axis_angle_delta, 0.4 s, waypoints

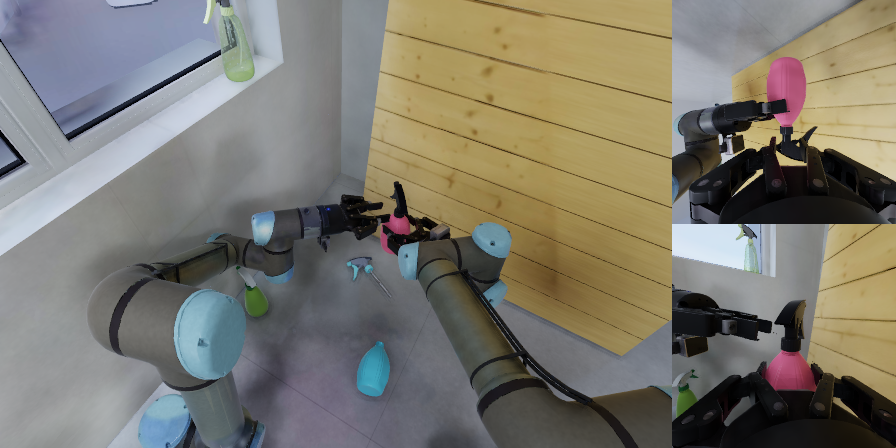R 551 -129 337, 69 71 -14, 72 -69 1, 73. L 524 -87 403, 48 -87 -14, 88 48 0, 41. Camera -114 -92 1083, 64 12 -76, 18 -98 0

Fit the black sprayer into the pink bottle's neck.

right position: 0.0 0.0 0.0; rotation: -0.32 0.90 -0.30 0.1; gripper: 3.4
left position: 0.1 1.4 2.0; rotation: -0.08 0.96 0.28 11.8; gripper: 4.1
